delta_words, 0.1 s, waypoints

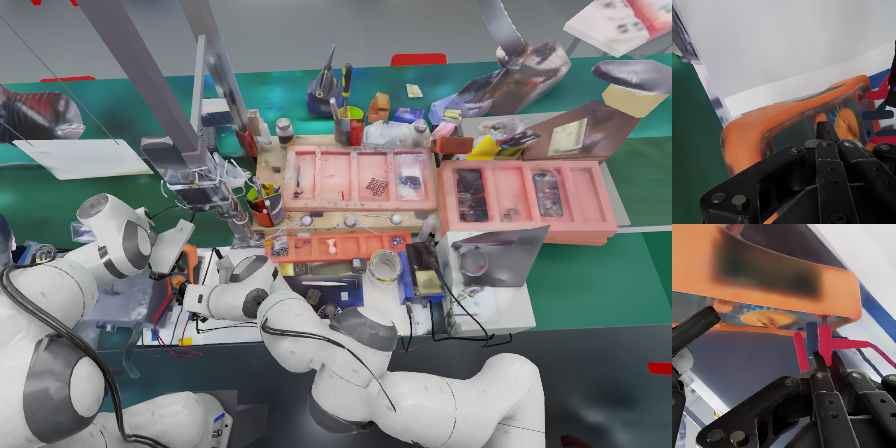R -454 1070 224, -77 63 15, 37 62 -69, 8. L -457 1029 308, 15 98 -10, -33 -4 -94, 0. Camera 1141, -1 92 39, 100 1 0

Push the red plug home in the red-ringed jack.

R right 5 down 11 away 9 cw 1 close 7 L right 2 down 18 near 2 tipaway 0
